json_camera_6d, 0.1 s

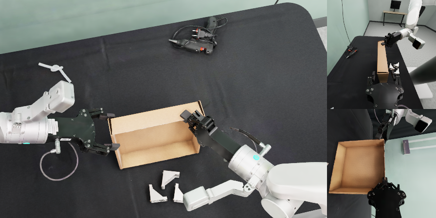R 48 16 832, -73 -57 38, -3 -53 -85, 1. L -114 48 834, 86 6 51, 21 86 -46, 63. Camera 976, 0 -38 -92
{"right": {"position": [0.048, 0.016, 0.832], "rotation": [-0.688, 0.624, -0.371, -0.028, -0.534, -0.845], "gripper": 0.001}, "left": {"position": [-0.114, 0.048, 0.834], "rotation": [0.466, -0.503, -0.728, 0.211, 0.862, -0.460], "gripper": 0.063}}

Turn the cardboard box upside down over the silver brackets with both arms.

{"right": {"position": [0.048, 0.016, 0.832], "rotation": [-0.687, 0.624, -0.371, -0.029, -0.534, -0.845], "gripper": 0.000}, "left": {"position": [-0.108, 0.048, 0.838], "rotation": [0.461, -0.508, -0.727, 0.214, 0.859, -0.464], "gripper": 0.058}}
